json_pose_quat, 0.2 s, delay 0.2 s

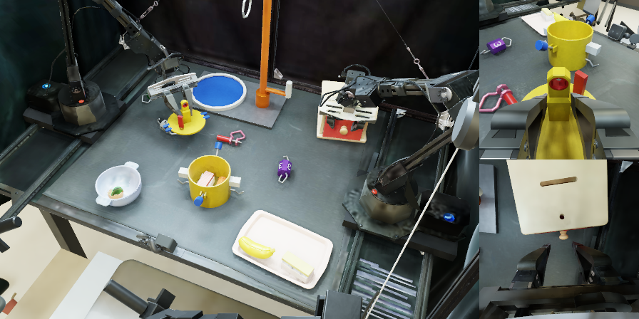R 190 -304 90, 40 8 -91, 14 -99 -2, 45. L 53 132 102, -59 -71 -39, -77 64 0, 24. Camera -772 -386 948, 62 26 -74, 39 -92 0
{"right": {"position": [0.190, -0.304, 0.090], "rotation": [0.025, -0.976, -0.066, -0.206], "gripper": 0.045}, "left": {"position": [0.053, 0.132, 0.102], "rotation": [0.503, 0.354, -0.753, 0.233], "gripper": 0.024}}

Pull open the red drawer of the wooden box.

{"right": {"position": [0.197, -0.304, 0.076], "rotation": [0.022, -0.976, -0.065, -0.206], "gripper": 0.046}, "left": {"position": [0.053, 0.132, 0.103], "gripper": 0.000}}
